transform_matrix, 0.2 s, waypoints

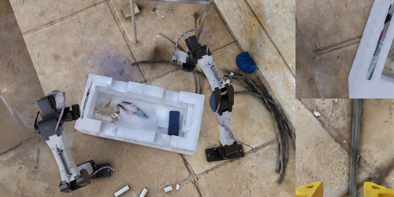R 501 -223 90, 17 19 -97, 90 -44 7, 35. L 275 398 312, 46 -1 -89, -1 -100 0, 94. Camera -56 59 1511, 27 -3 -96, -14 -99 -1
right matrix: 0.409 0.898 0.166 0.501 0.880 -0.436 0.190 -0.223 0.243 0.068 -0.968 0.090; gripper: 0.035
left matrix: 0.889 -0.009 0.458 0.275 -0.006 -1.000 -0.007 0.398 0.458 0.003 -0.889 0.312; gripper: 0.094

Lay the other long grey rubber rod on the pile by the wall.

right matrix: 0.416 0.893 0.173 0.511 0.877 -0.444 0.181 -0.224 0.238 0.077 -0.968 0.075
left matrix: 0.888 -0.009 0.459 0.275 -0.006 -1.000 -0.007 0.398 0.459 0.003 -0.888 0.312
